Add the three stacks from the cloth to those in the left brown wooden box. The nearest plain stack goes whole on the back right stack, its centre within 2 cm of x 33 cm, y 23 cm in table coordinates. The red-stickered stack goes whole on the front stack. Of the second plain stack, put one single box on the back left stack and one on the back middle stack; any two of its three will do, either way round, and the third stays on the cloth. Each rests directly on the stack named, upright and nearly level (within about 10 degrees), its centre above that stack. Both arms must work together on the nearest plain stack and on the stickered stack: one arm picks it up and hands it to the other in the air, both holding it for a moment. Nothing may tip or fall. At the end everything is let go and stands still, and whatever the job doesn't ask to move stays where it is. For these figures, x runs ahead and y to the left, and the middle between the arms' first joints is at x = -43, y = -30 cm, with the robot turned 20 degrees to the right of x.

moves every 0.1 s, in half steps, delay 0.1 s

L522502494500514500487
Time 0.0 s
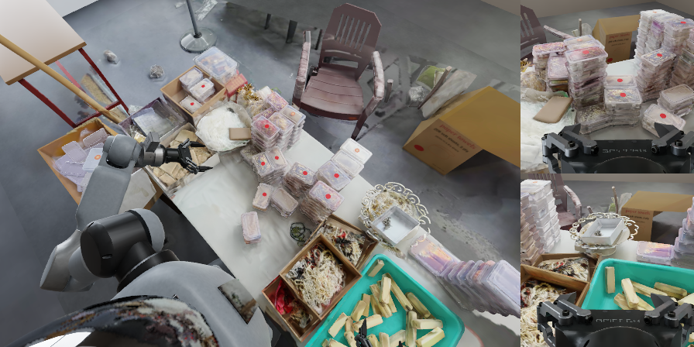C565 R588707222540558571586502449102e480668127 L450706359578557527535496406102e373676257

L541504489502528501487
L554508488502536501490e463466579
L557512488500538503500e461458591
L554518485499538504500
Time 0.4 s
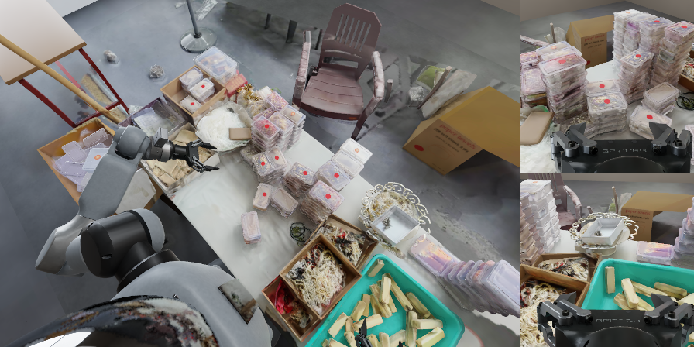C565 R588707222540558571586502449102e480668127 L458707358581557511515498401089e369673268

L558516486499538502500
L560520487500538500500e493464605
L560522490502538501500e496454612
L557530491502536504500
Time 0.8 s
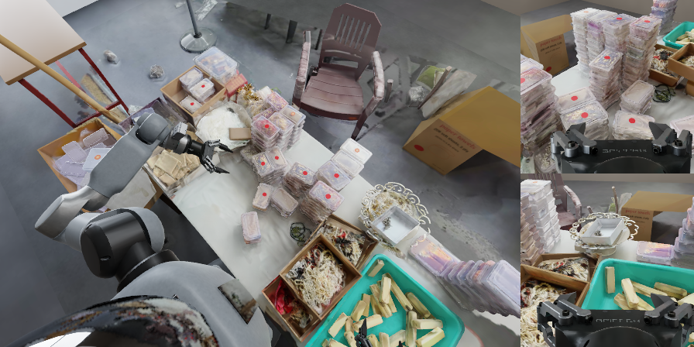C565 R588707222540558571586502449102e480668127 L472710355580558485483498402089e367665291

L559530492500536503500
L559534492499534502500e531462608
L556538495500532503500e539460605
L553542493500528503500
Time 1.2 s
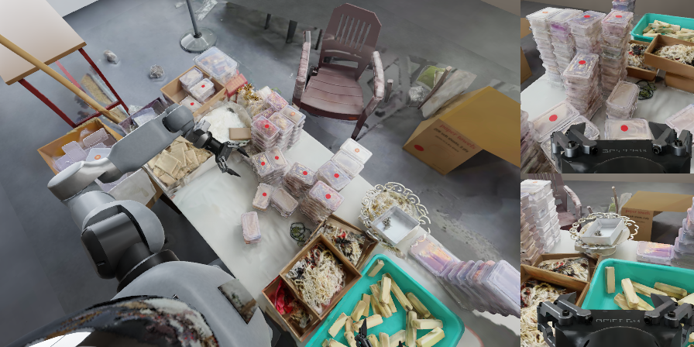C565 R588707222540558571586502449102e480668127 L484717353573560466458499409089e373660312

L554540488500524503500
L554540488500522503500e559510555
L556534482500520500500e555514544
L551534479500516500500
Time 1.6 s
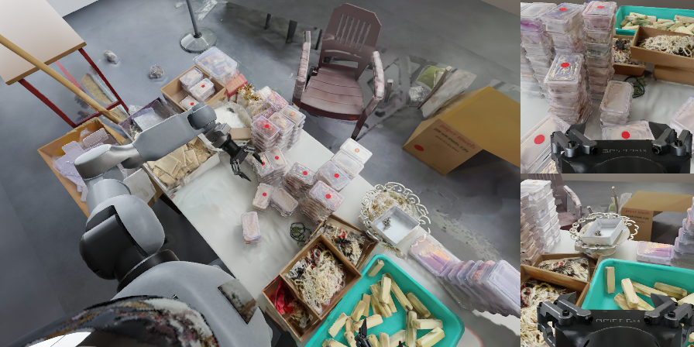C565 R588707222540558571586502449102e480668127 L495723351566560456445499417089e383660323

L532520484500508500500
L528514483500506500500
L530516483e521500516
L534518475500506500500e520498517
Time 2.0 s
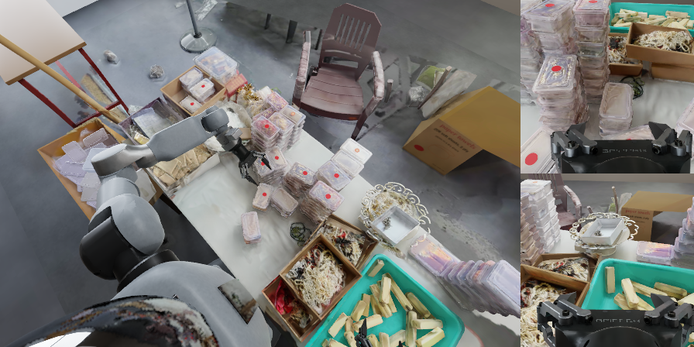C565 R588707222540558571586502449102e480668127 L502728348563561451440499420089e390664326

L515512486
L514506491
L516508489
L516508485
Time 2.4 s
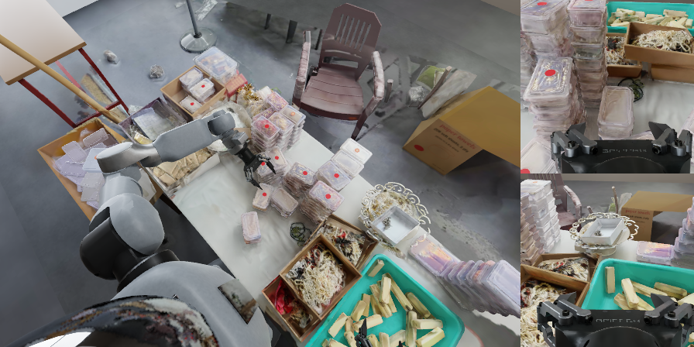C565 R588707222540558571586502449102e480668127 L506730345562561450438499422089e392664328

L514506488e504490511
L512504491e503486512
L508504493
L509502492
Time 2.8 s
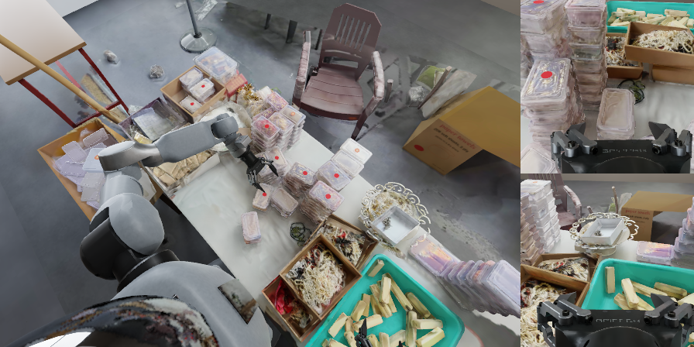C565 R588707222540558571586502449102e480668127 L508731342562561450438499422089e393664329

L509502492
L509504492
L508504493
L505500496e504492508
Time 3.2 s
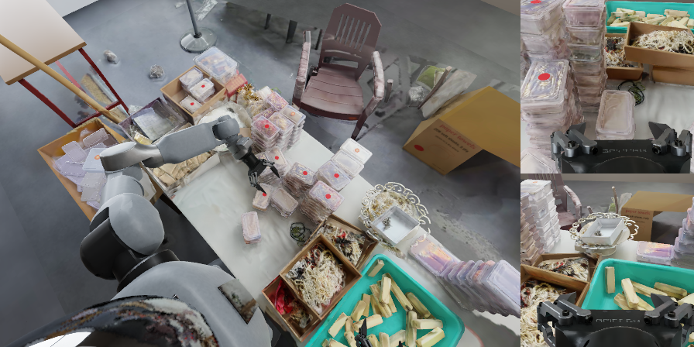C565 R588707222540558571586502449102e480668127 L510732341562561450438499422089e394664329

Le503490510
hold
hold
hold
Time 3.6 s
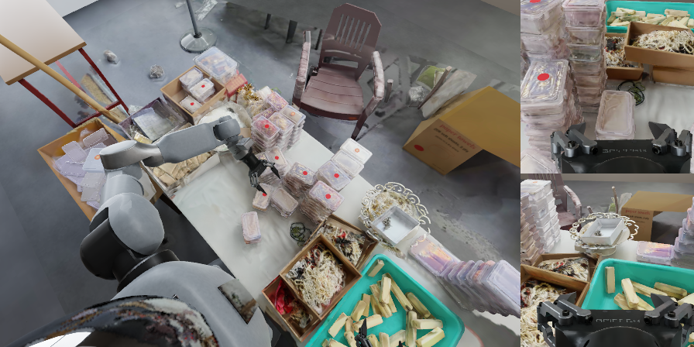C565 R588707222540558571586502449102e480668127 L510732341562561450438499422089e394664330

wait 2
L513522490500502500500
L523538482
L524542478
L517532488
L512526491500502500500
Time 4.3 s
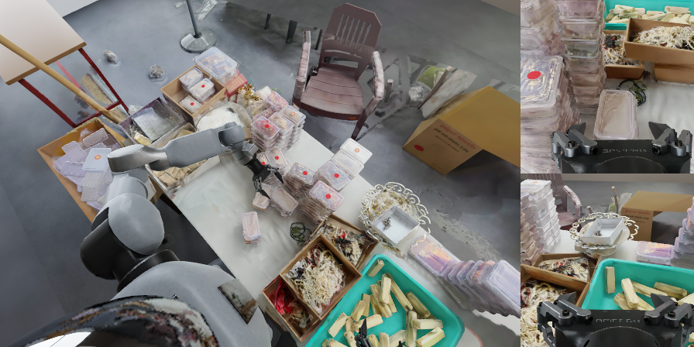C565 R588707222540558571586502449102e480668127 L514738337561561449437499423089e397667329

L506524495
L505522496
L505518496
L504514498
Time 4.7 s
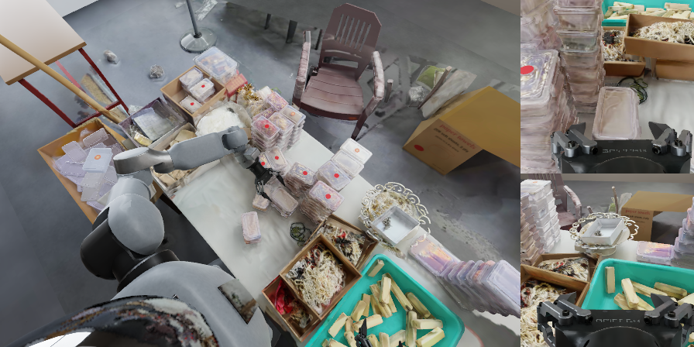C565 R588707222540558571586502449102e480668127 L516743336561561449436499423089e400670328

L503512500
L501512498
L502512497
L502512497
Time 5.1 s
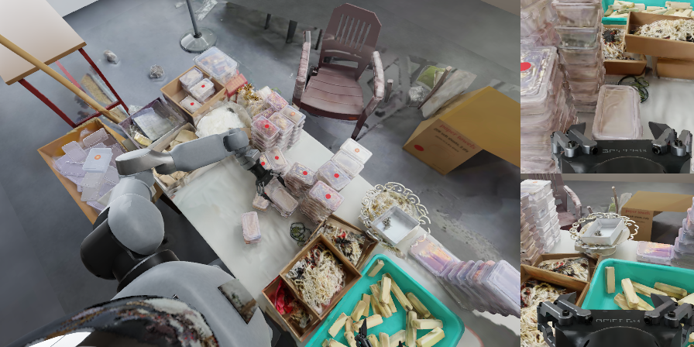C565 R588707222540558571586502449102e480668127 L517744335561561449436499423089e401671328

L501510498
L500506500
L500504500
hold
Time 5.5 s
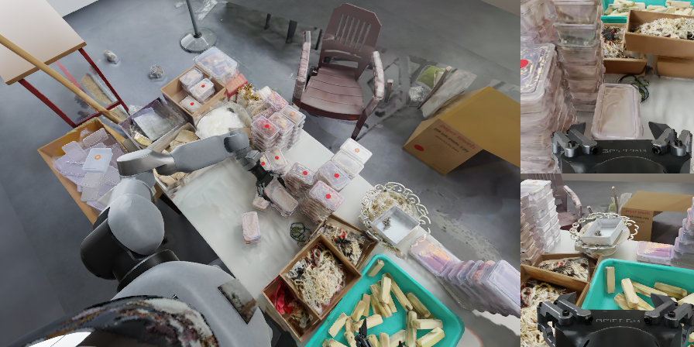C565 R588707222540558571586502449102e480668127 L517746335561561449436499423089e401672328

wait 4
L500500500500500500463
L500500500500500500463
L500500500500500500474
L500500500500500500487
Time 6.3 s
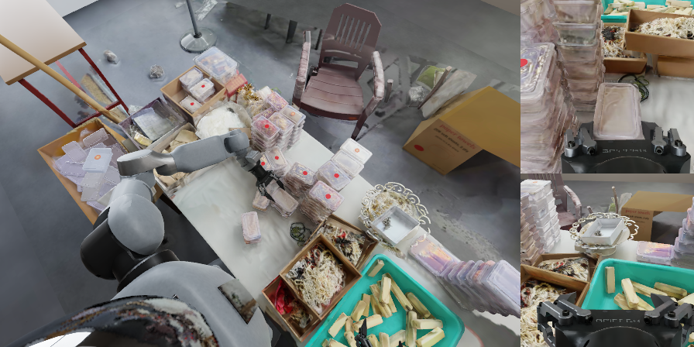C565 R588707222540558571586502449102e480668127 L517746335561561449436499423066e401671328

L500500500500500500487
L500500500500500500487
L500476500
L500450500
L502428501
L501424498
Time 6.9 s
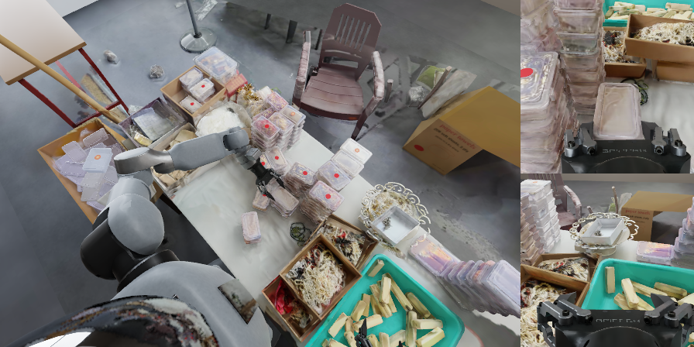C565 R588707222540558571586502449102e480668127 L517738335561561449436499423066e399669329

L502452497
L502482497
hold
hold
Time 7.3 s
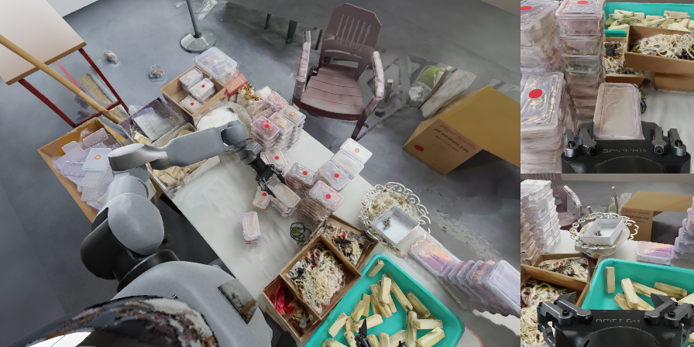C565 R588707222540558571586502449102e480668127 L517732335561561449436499423066e397666330

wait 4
L480486520500496500490
L461474538500492500490
L458474546500492500490
L460474540501492498490
L456474545500490500490
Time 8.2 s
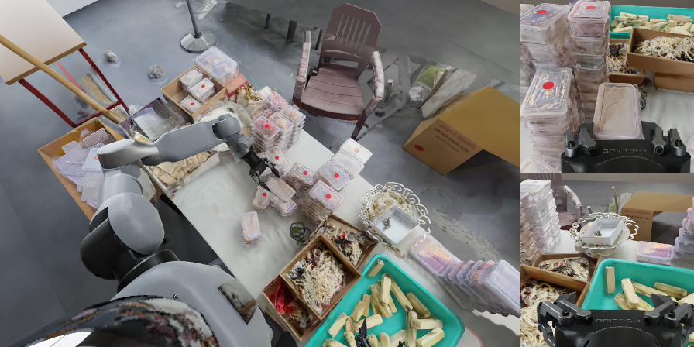C565 R588707222540558571586502449102e480668127 L511728341563560451440499420066e392661330

L453474549502488501490
L453476549503486500490
L450480550503484500490
L451482551500482500490
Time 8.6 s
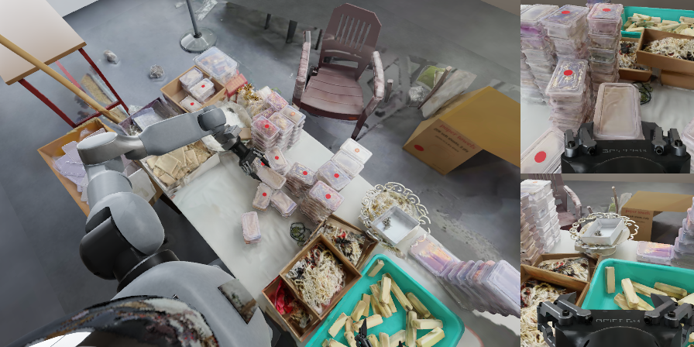C565 R588707222540558571586502449102e480668127 L501722351568561458448499415066e384652330

L451484551500482500490
L450486553502480501490
L449486551502480501490
L450484550502482501490e471454488
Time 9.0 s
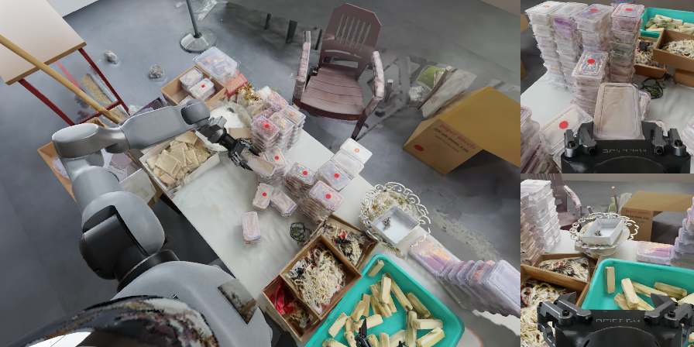C565 R588707222540558571586502449102e480668127 L491719361573560468461499408066e376641329

L450486550502482501490e473468482
L450484553500480500490
L449484554500480500490
L449484554500478500490
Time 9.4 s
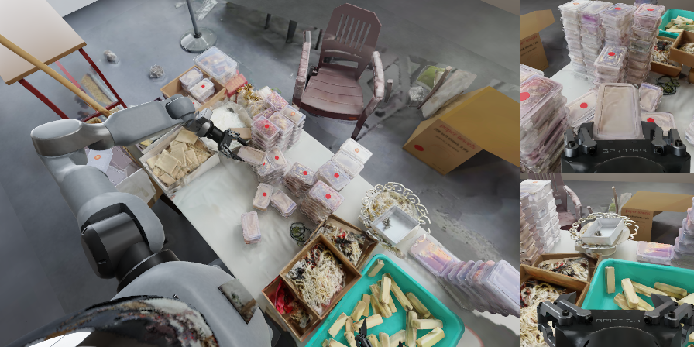C565 R588707222540558571586502449102e480668127 L481715370576561478473499404066e371634325

L449486554502478501490
L451486555503480500490
L454484558501480498490
L450488560500478500490
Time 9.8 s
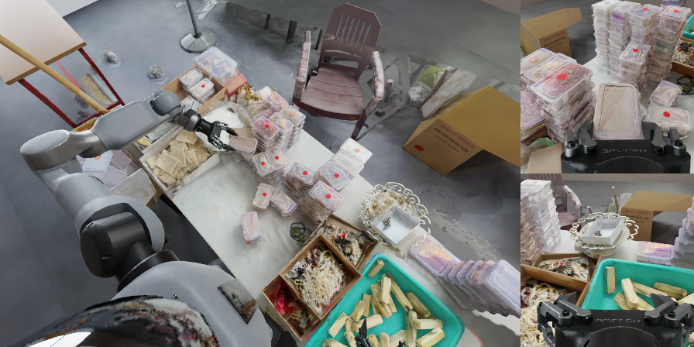C565 R588707222540558571586502449102e480668127 L472712380579561490488499401066e367638319

L451490561502478501490
L453492559500478500490
L454490561500478500490
L453492562500476500490
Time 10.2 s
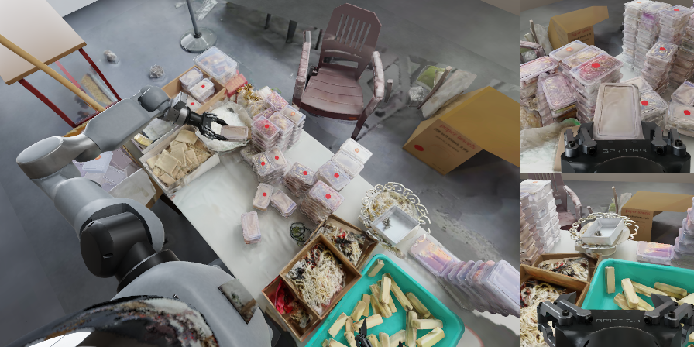C565 R588707222540558571586502449102e480668127 L463710392579561502503499400066e365640315

L455492563502476501490
L453494562500478500490
L455492563500478500490
L455494566500476500490
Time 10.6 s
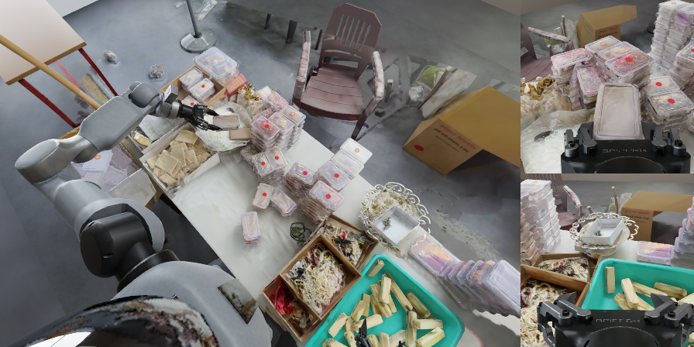C565 R588707222540558571586502449102e480668127 L453709405578561516521498402066e364641313

L459492564503476500490
L456494565503478500490
L457494563500478500490
L458496566500476500490
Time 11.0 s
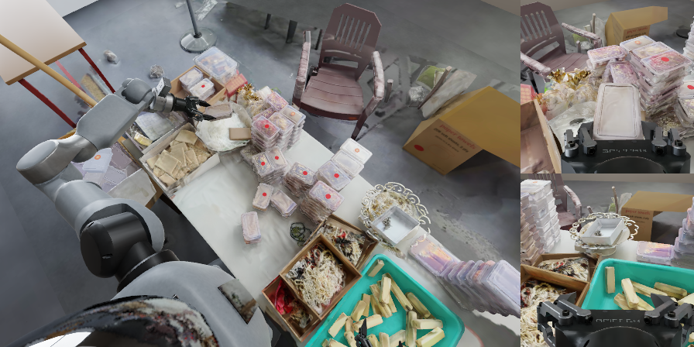C565 R588707222540558571586502449102e480668127 L446707416575561527534499406066e365642314

L459496564500476500490e510512507
L459498564500478500490
L458498566500478500490
L458500566500476500490
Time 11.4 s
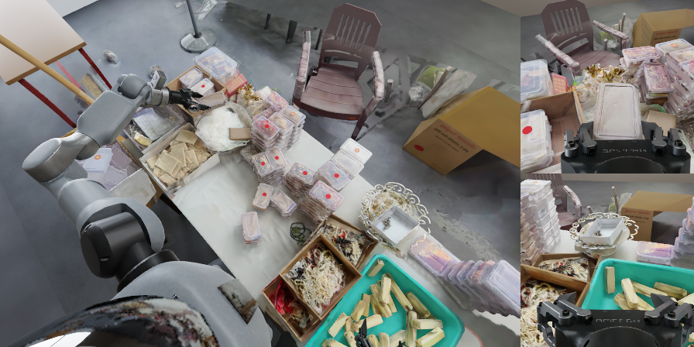C565 R588707222540558571586502449102e480668127 L439707428570561538549499413066e367644316

L459498567502476501490
L459498564502478501490
L461498565500478500490
L458500566500476500490
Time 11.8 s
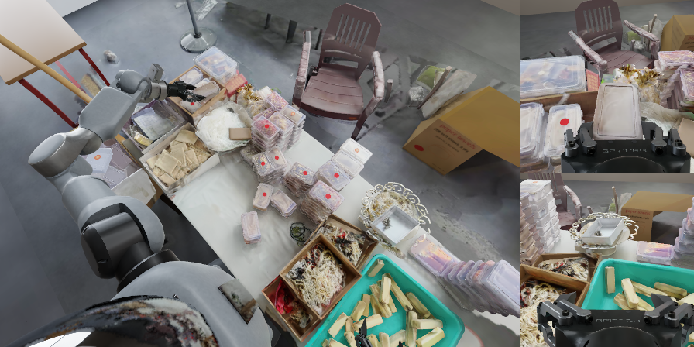C565 R588707222540558571586502449102e480668127 L431706443561561550564499423066e370643320

L473500540500486500490
L476500535500488500490
L476500542500486500490
L476498542502486501490
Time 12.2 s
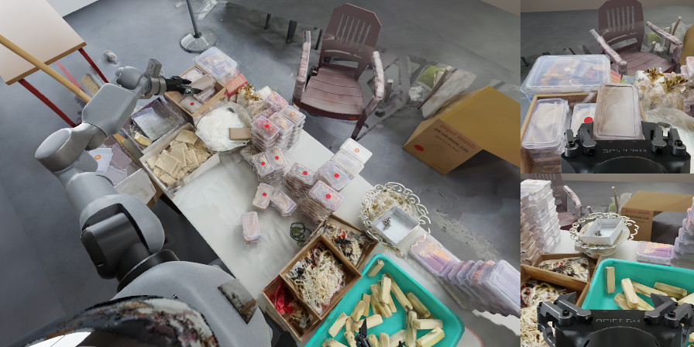C565 R588707222540558571586502449102e480668127 L427707450557561556571498430066e372643323

L484500525502492501490
L486500519500492500490
L486498522500492500490
L486498522500494500490
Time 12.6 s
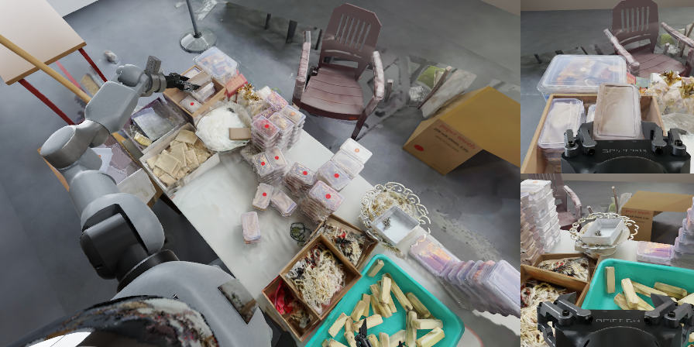C565 R588707222540558571586502449102e480668127 L424707455553561559575499434066e374643325

L488498519500494500490
L488498516500494500490
L490498513
L490500513502496501490
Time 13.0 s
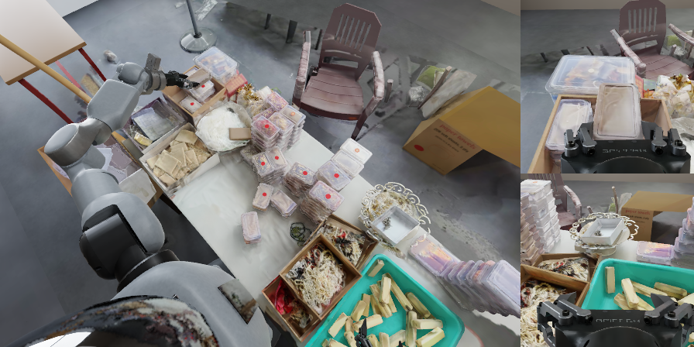C565 R588707222540558571586502449102e480668127 L423707459551561561578499437066e376643327

L492498511
L494498511500496500490e501488506
L493500510e501486506
L494498508
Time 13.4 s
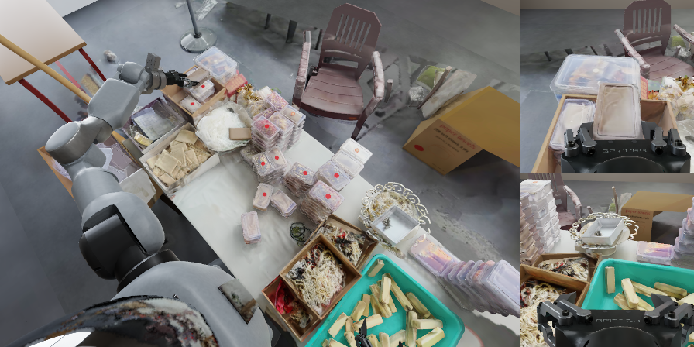C565 R588707222540558571586502449102e480668127 L422707460549561562579498439066e376643328

L495498504
L498498503
L498496503
L498496503
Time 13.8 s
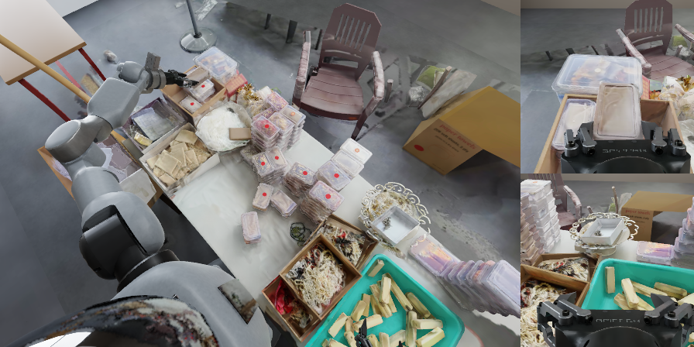C565 R588707222540558571586502449102e480668127 L421707461549561562579499439066e377642329

hold
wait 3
L504520505
L506538509
L504542505
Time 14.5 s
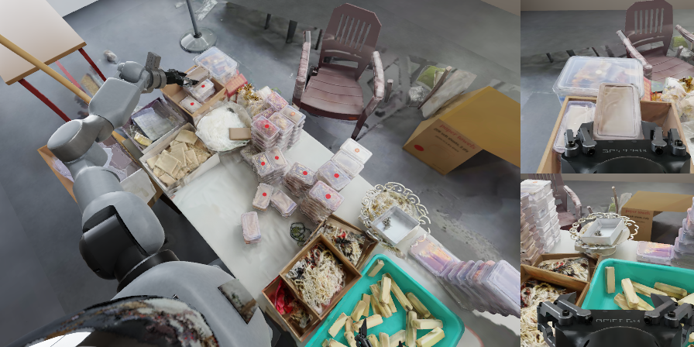C565 R588707222540558571586502449102e480668127 L422708462549561563579499439066e378643329

L499534504
L499526502
L500526497
L501522498
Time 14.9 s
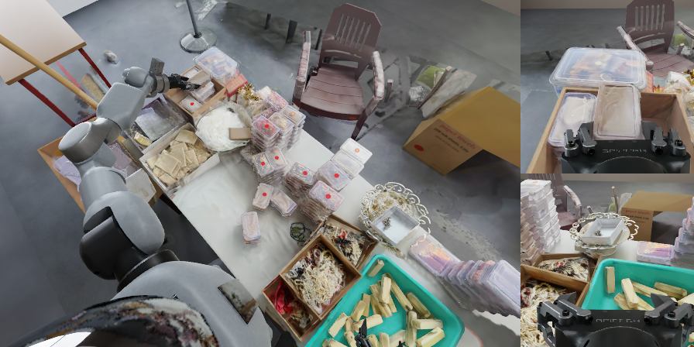C565 R588707222540558571586502449102e480668127 L422715463549561563579499439066e381647331

L502516501
L500514500
L500512497
L501514498
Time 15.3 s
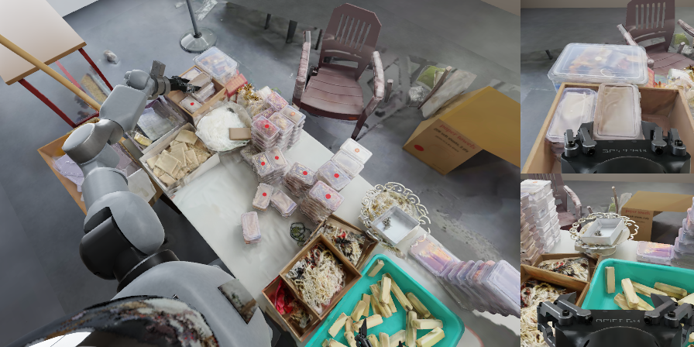C565 R588707222540558571586502449102e480668127 L422717463549561563579499439066e382648331

L501514498
L501512498
L501508498
L501504498
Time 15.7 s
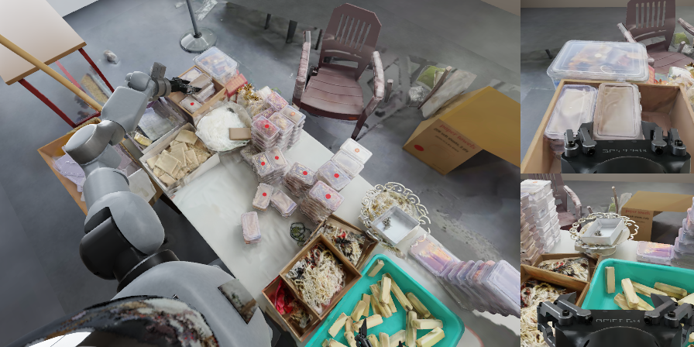C565 R588707222540558571586502449102e480668127 L422719463549561563579499439066e383649331

hold
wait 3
L501502498500498500514
L500502500500498500506
hold
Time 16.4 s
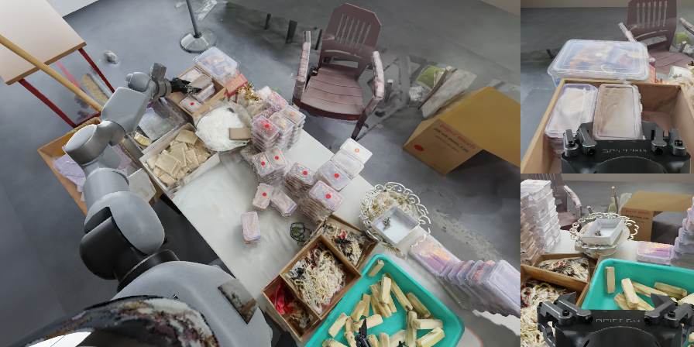C565 R588707222540558571586502449102e480668127 L422720463548561563580499440070e383649331

hold
hold
hold
hold
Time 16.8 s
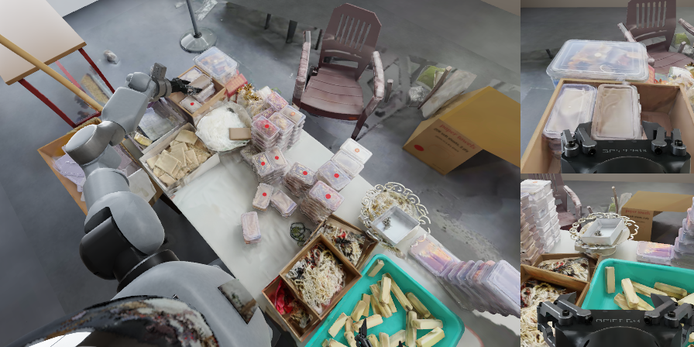C565 R588707222540558571586502449102e480668127 L422720463548561563580499440071e382649330

L493464490
L484430481
L484418478
L486436472
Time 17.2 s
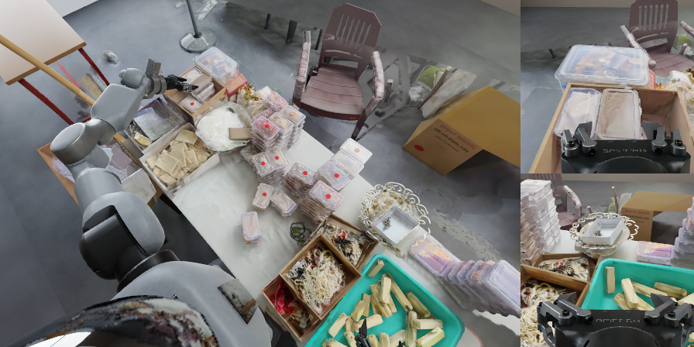C565 R588707222540558571586502449102e480668127 L418709460548561564581499441071e376643327

L493470480
L504486495
L504496501
hold
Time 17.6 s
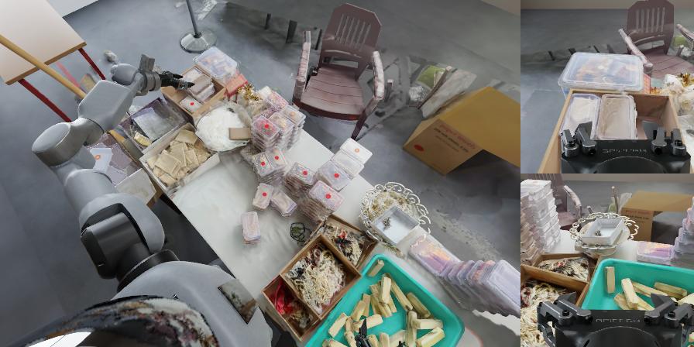C565 R588707222540558571586502449102e480668127 L417706457548561563580499440071e372639325

hold
L502496501
hold
hold
hold
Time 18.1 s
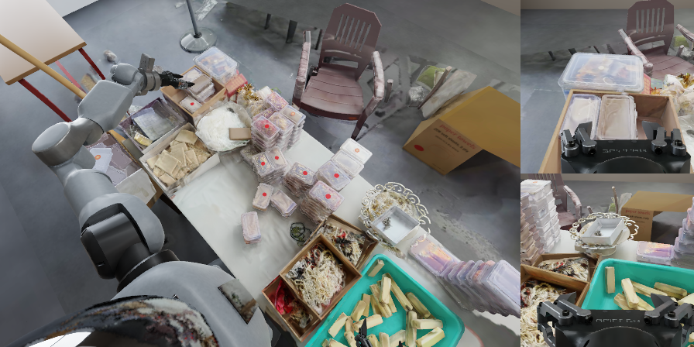C565 R588707222540558571586502449102e480668127 L417705457548561563580499440071e372639325

hold
L517502478499510502520
L533502457499518502520
L541502446500520503514
L543504440499520502500
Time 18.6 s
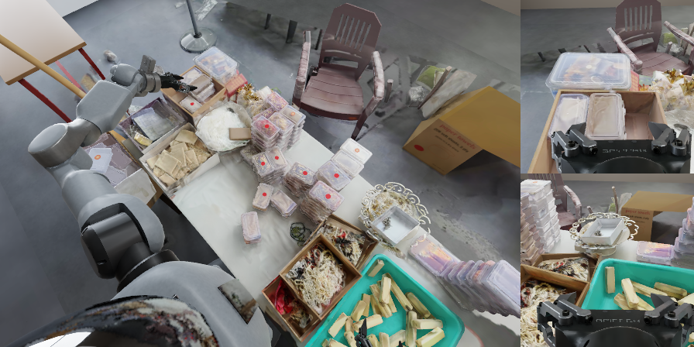C565 R588707222540558571586502449102e480668127 L421705452552562559575499434089e370639323

L546504439499522502500
L545502441499522502500
L545504441500522500500
L545506441502522501500
